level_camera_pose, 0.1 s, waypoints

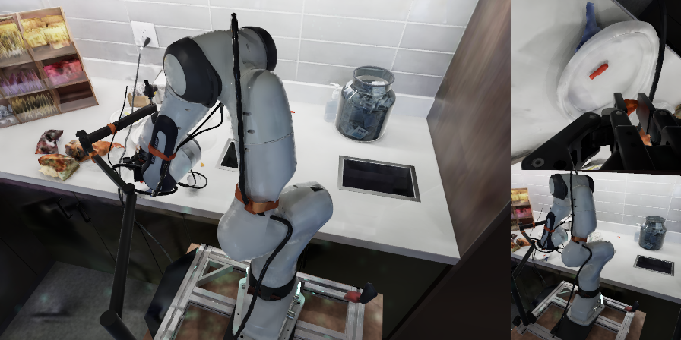R -404 789 794, -48 83 29, -84 -34 -43, 18. Camera 877, 0 71 71, 100 0 0
R399697448452583529416466457018

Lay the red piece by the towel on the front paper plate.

R394700448450582527417462460018
